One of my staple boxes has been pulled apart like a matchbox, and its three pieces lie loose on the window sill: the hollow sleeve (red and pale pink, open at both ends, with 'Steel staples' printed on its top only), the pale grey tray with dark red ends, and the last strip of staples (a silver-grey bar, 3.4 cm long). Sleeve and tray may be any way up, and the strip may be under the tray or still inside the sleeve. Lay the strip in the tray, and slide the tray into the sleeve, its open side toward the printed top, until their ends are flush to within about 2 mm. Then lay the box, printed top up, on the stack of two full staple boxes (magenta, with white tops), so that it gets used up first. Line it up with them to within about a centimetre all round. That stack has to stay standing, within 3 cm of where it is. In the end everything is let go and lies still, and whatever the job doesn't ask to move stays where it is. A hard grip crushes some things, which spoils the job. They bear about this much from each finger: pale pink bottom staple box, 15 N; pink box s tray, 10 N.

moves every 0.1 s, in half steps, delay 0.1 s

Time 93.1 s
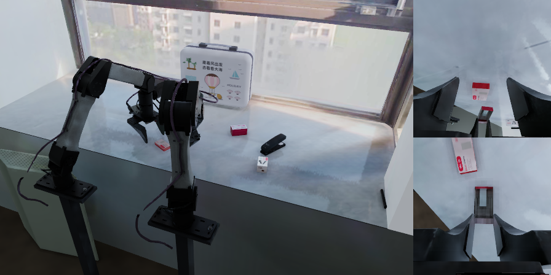C533 R479686519466578552586503552032 L446696549499600499570502571086

R505496520
R504496521
R504496521
R504496518
R504496518
R504496518
R504496518
R504496518
R504494518
R503492517
R501492513
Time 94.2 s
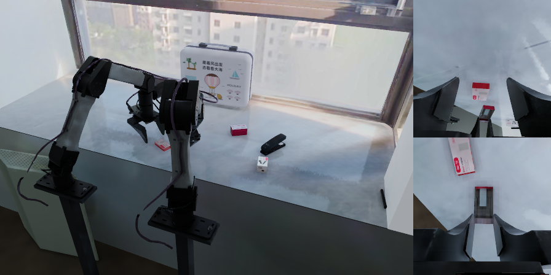C533 R480687520467579552586503551032 L446696549499600499570502571086

R500494507
R501496506
R501496506
R500496507
R500496507
R500496507
R500496507
R501496506
R500496504
R499496503
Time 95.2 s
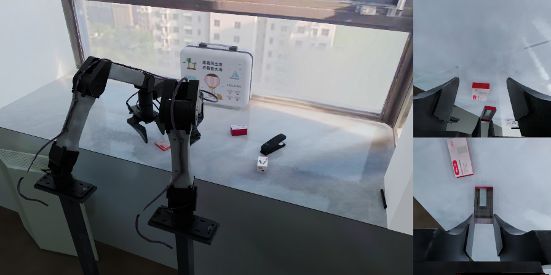C533 R480686521467578553586502551032 L446696549499600499570502571086

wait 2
R495504503499498498500 L500500500500500500495
R490508503 L500500500500500500495
R487514506 L500500500500500500495
R487518506498498497500 L500500500500500500495
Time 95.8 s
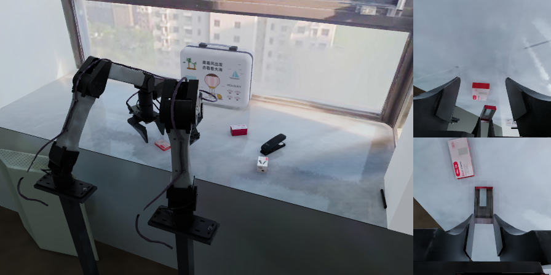C533 R479687521467578552586502552032 L446696549499600499570502571081

R489518505 L500500500500500500495
R490518503496500498500 L500500500500500500495
R495512503 L500500500500500500495
R495512503 L500500500500500500495
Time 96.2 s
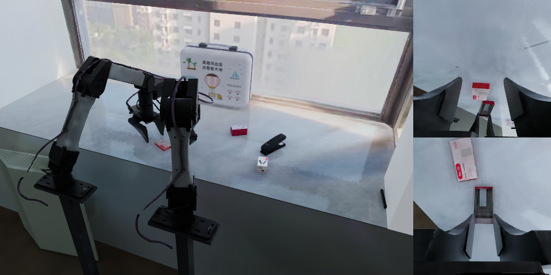C533 R477689522467580551585502553032 L446696549499600499570502571075

R493512504499500498500 L500500500500500500495
R491510505 L500500500500500500495
R495508503 L500500500500500500495
R498504501 L500500500500500500495
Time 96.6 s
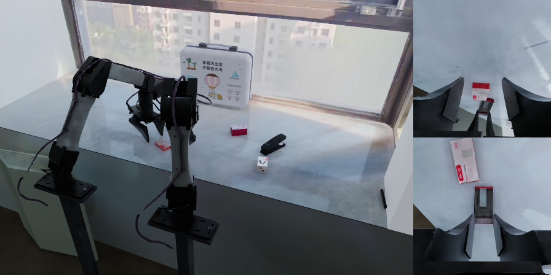C533 R475691523467580550585501553032 L446696549499600499570502571068

L500500500500500500495
L500500500500500500495
L500500500500500500495
L500500500500500500495
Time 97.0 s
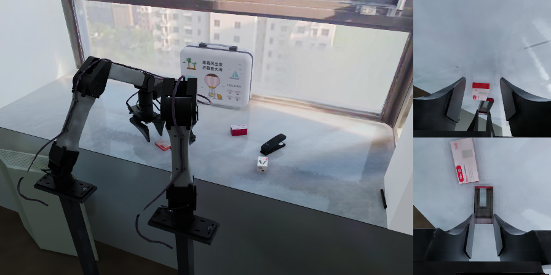C533 R475691523468580550585501553032 L446696549499600499570502571060

L500500500500500500495
L500500500500500500495
L500500500500500500495
L500500500500500500495
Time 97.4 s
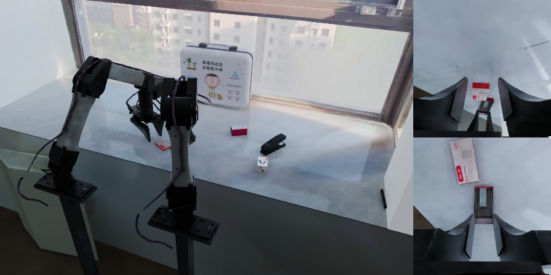C533 R475691523468580550585501553032 L446696549499600499570502571053

L500500500500500500495
L500500500500500500495
L500500500500500500495
L500500500500500500495
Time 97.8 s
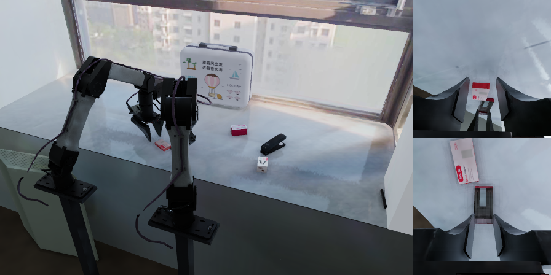C533 R475691523468580550585501553032 L446696549499600499570502571046

L500500500500500500495
L500500500500500500495
L500500500500500500495
L500500500500500500495
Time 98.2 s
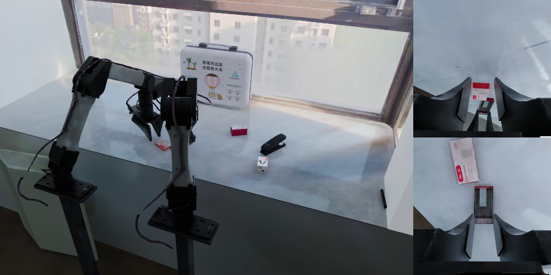C533 R475691523468580550585501553032 L446696549499600499570502571040

L500500500500500500495
L500500500500500500495
L500500500500500500495
L500500500500500500495
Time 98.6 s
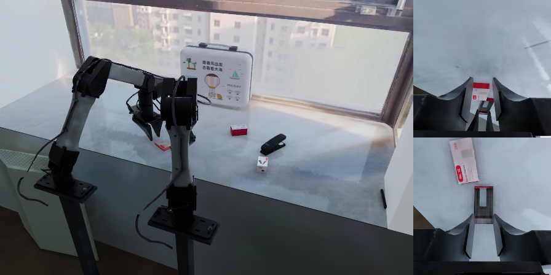C533 R475691523468580550585501553032 L446696549499600499570502571033

L500500500500500500495
L500500500500500500495
L500500500500500500495
L500500500500500500495
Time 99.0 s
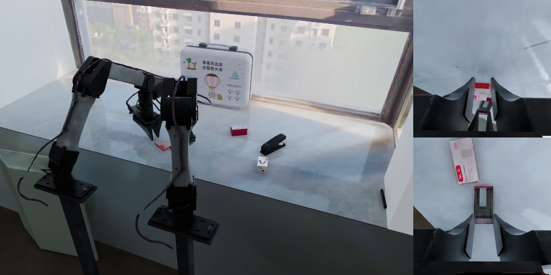C533 R475691523468580550585501553032 L446696549499600499570502571027

L500500500500500500495
L500500500500500500495
L500500500500500500495
L500500500500500500495
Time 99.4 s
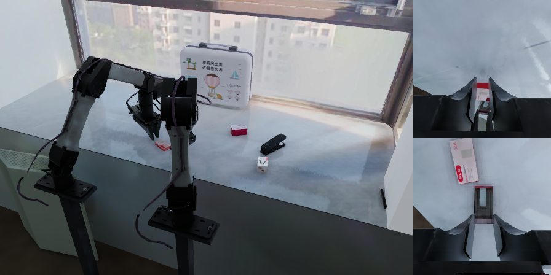C533 R475691523468580550585501553032 L446696549499600499570502571019

hold
R496502498497502499500
R491504496 L498500501
R485504495496504498500
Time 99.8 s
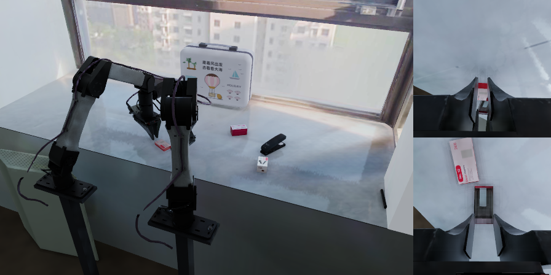C533 R475691523468580550585501552032 L446696549499600499570502571016

R485504495496504498500
R485504495
R487502494
R485502495497500499500
